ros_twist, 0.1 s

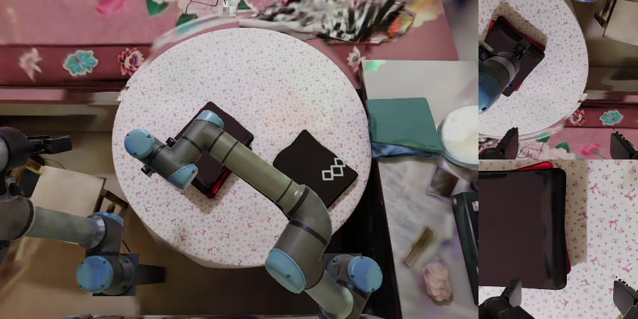R 377 235 305, 20 0 -98, -76 64 -15, 88. L 268 393 723, 49 -1 -87, -1 100 -1, 88. Camera -2 0 1355, 34 -2 -94, 0 -100 2

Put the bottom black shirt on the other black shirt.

right_twist: {linear: {x: 0.048, y: 0.012, z: -0.160}, angular: {x: -0.09, y: 0.03, z: 0.00}}
right_gripper: {position: 0.087}
left_twist: {linear: {x: 0.000, y: 0.000, z: 0.000}, angular: {x: 0.00, y: 0.00, z: 0.00}}
left_gripper: {position: 0.088}
